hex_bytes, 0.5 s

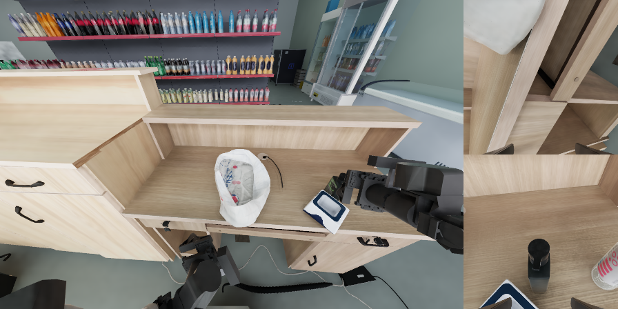R 390 384 258, 21 52 83, 97 0 -24, 74. L -132 527 163, 2 48 88, 37 81 -45, 74. Camera 493, -1 62 78, 100 2 0

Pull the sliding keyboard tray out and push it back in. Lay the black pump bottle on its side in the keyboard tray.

7F27FE8138008008000128C4A5E9788B9899B0D004
